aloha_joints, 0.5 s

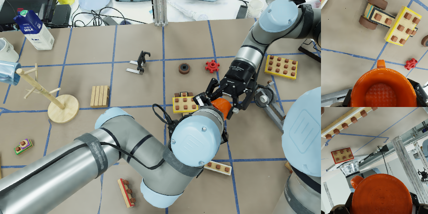R joints 83 -57 80 -40 -64 30, 421 -169 214, -81 53 -25, -59 -71 38, 69. L joints -133 -103 -109 -21 96 -154, 415 -156 224, 49 -31 -81, 83 44 33, 77. Camera 177 -20 802, 42 4 -91, -2 -100 -5
[-2.323, -1.805, -1.910, -0.373, 1.681, -2.684, 0.88, 1.452, -0.993, 1.389, -0.697, -1.116, 0.526, 0.79]

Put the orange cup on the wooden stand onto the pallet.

[-2.323, -1.805, -1.910, -0.373, 1.681, -2.684, 0.42, 1.452, -0.993, 1.389, -0.697, -1.116, 0.526, 0.98]
